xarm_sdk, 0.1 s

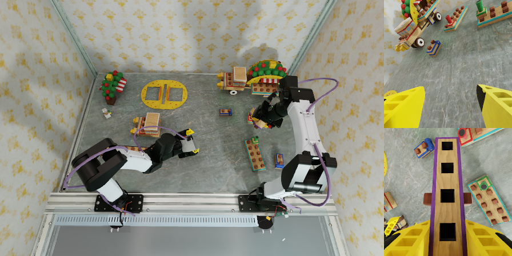R 295 -281 207, 23 31 -92, -41 -83 -38, 31. L 256 -14 99, 54 -76 -35, -81 -36 -47, 61. Camera -165 3 954, 49 -1 -87, 0 -100 1
right.set_servo_cartesian([294.9, -280.8, 207.2, -157.5, -3.6, -28.0])
right.set_gripper_position(285)
left.set_servo_cartesian([255.8, -13.7, 99.0, -126.5, -54.2, -113.5])
left.set_gripper_position(560)

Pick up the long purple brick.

right.set_servo_cartesian([281.9, -233.6, 206.4, -152.7, 12.0, -29.7])
right.set_gripper_position(0)
left.set_servo_cartesian([260.4, -20.3, 114.2, -119.8, -56.1, -118.0])
left.set_gripper_position(566)
